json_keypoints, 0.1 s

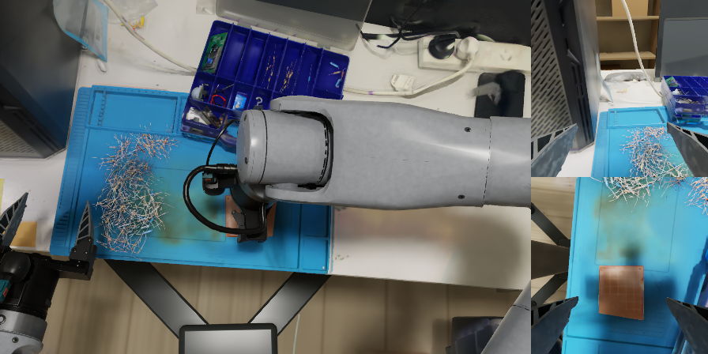R 303 -30 99, 0 16 -99, 100 1 0, 81. L 289 227 147, 96 -13 -25, -14 -99 -1, 83. Camera 137 -16 858, 26 -6 -96, -2 -100 6
{"right": {"points": [303.6, -49.2, 217.4, 252.6, -30.7, 98.9, 354.0, -29.6, 98.8]}, "left": {"points": [174.2, 242.4, 177.4, 282.4, 176.0, 147.1, 296.3, 277.6, 147.7]}}

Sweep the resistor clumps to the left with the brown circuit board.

{"done": true}
